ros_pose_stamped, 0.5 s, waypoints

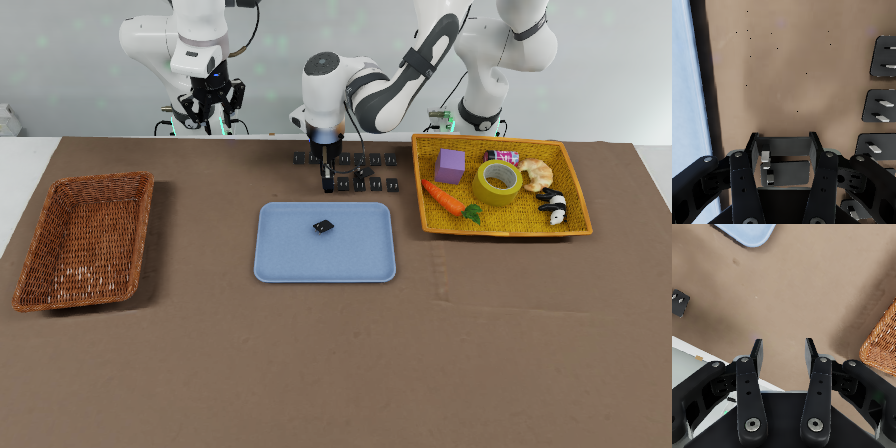R 290 -275 203, 6 -5 -100, 55 -83 8, 44. L 286 -31 13, 1 5 -100, -100 -2 -1, 50. Camera 1033 -45 868, -58 3 -81, 2 100 2
right_pose: {position: {x: 0.2897, y: -0.2749, z: 0.2029}, orientation: {x: 0.957, y: 0.287, z: 0.024, w: 0.033}}
right_gripper: {position: 0.0445}
left_pose: {position: {x: 0.2858, y: -0.0309, z: 0.0130}, orientation: {x: -0.713, y: 0.701, z: 0.014, w: 0.020}}
left_gripper: {position: 0.0500}

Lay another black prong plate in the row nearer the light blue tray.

right_pose: {position: {x: 0.2900, y: -0.2749, z: 0.2028}, orientation: {x: 0.957, y: 0.287, z: 0.024, w: 0.033}}
right_gripper: {position: 0.0237}
left_pose: {position: {x: 0.2852, y: -0.0303, z: 0.0120}, orientation: {x: -0.712, y: 0.701, z: 0.014, w: 0.021}}
left_gripper: {position: 0.0623}
